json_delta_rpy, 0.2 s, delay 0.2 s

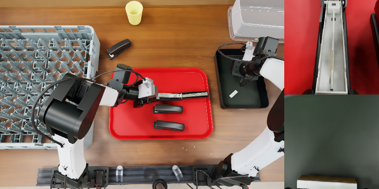R 411 -382 22, 37 -7 -93, -25 -97 -3, 51. L 300 -31 16, -1 -89 -46, -100 1 1, 29. Camera 64 30 785, 31 0 -95, -2 -100 0

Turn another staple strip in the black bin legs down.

{"right": {"position": {"x": -3.4, "y": 1.3, "z": -2.0}, "rotation": {"roll": 1.8, "pitch": 6.8, "yaw": 0.0}}, "left": {"grip": 0.00}}
